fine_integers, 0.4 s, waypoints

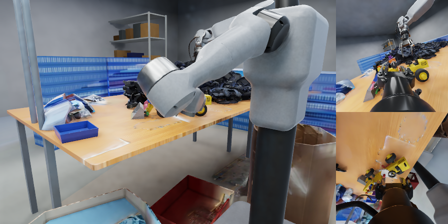R 485 -137 166, -13 47 -87, -96 -27 0, 63. L 460 24 151, 77 -64 0, -60 -73 -32, 52. Camera -249 853 295, 67 -71 -23, -73 -68 0
48540,-13715,16579,-22119,16731,5774,6324,46010,2377,15146,17972,-9941,20218,5189

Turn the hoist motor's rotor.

48536,-13707,16563,-22121,16733,5777,6422,48465,521,15122,17974,-9865,20324,5288
